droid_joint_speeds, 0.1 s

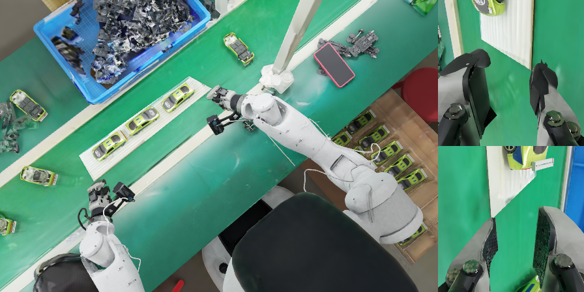R joints -75 -67 75 -94 -144 -41 4, 535 -199 70, 75 30 -59, 62 0 78, 28. L joints 76 -61 -82 -85 146 -34 13, 532 305 65, 74 -30 -60, -63 0 -78, 28. Camera 244 13 1168, 12 -10 -99, -64 -77 0

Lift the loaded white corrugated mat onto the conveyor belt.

[-0.34, 0.32, 0.09, -0.81, 0.61, -0.18, 0.45, 0.77, 0.52, 0.13, -0.41, -0.87, -0.19, -0.33, -0.17, 0.77]
